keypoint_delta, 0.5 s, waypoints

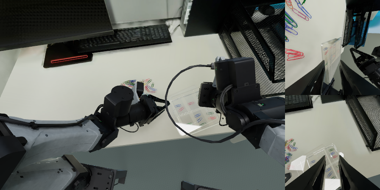R 187 445 229, 8 77 63, 99 0 -13, 34. L 36 489 195, 83 44 36, 40 -90 17, 38. Camera 553, -7 89 44, 100 7 0

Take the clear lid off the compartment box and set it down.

R499499501498502499506502497 L521511505502499500497506497
